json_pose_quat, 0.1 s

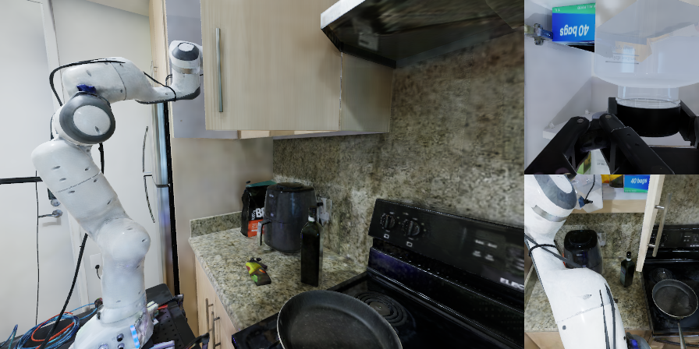R 516 -32 831, 80 -55 -24, 57 82 1, 55. Camera -45 -742 539, 62 78 -13, 78 -62 -1
{"arm": {"position": [0.516, -0.032, 0.831], "rotation": [0.591, 0.235, 0.750, -0.180], "gripper": 0.055}}

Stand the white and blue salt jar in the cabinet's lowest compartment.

{"arm": {"position": [0.566, -0.048, 0.879], "rotation": [0.583, 0.226, 0.760, -0.177], "gripper": 0.016}}
